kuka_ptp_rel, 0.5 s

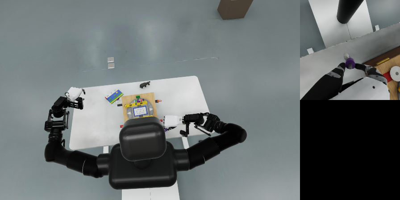R joints 69 -66 -14 107 -115 -21 32, 243 -165 76, -17 28 -94, 29 93 23, 16, tips -3 145 196, -3 166 211, -20 118 166, -41 123 160, -62 131 156. L joints -39 60 -61 -67 117 -23 -22, 512 416 175, 27 -25 -93, 93 -20 32, 31, tips 13 118 202, 14 169 216, 27 115 170, 49 119 164, 70 124 158. Camera -108 -35 1151, 49 -3 -87, -8 -100 -1

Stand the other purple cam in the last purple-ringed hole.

R: PTP_REL {A1 -1.69, A2 1.62, A3 2.08, A4 -1.78, A5 19.08, A6 1.89, A7 -1.49}
R: GRIP(0.0)
L: GRIP(30.1)
